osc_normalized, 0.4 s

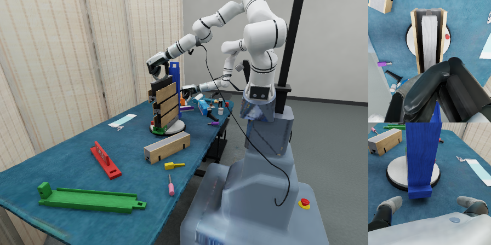R 479 -235 117, 24 85 -46, 97 -20 14, 88, tips -5 73 142, -12 149 152, -15 87 76, -34 79 72, -51 80 66. L 474 48 296, 3 -26 -97, 100 1 3, 15, tips 1 95 118, 21 114 147, 21 87 84, 37 78 73, 54 80 67. Camera 1 906 486, 34 -85 -40, -93 -37 -1

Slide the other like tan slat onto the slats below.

[0.000, 0.000, 0.000, 0.000, 0.000, 0.000, -0.77, 0.000, 0.000, 0.000, 0.000, 0.000, 0.000, 0.000, 0.000, 0.000, 0.000, 0.000, 0.000, 0.000, 0.000, 0.000, 0.001, -0.124, -0.002, 0.000, 0.000, 0.000, 1.00, 0.000, 0.000, 0.000, 0.000, 0.000, 0.000, 0.000, 0.000, 0.000, 0.000, 0.000, 0.000, 0.000, 0.000, 0.000]
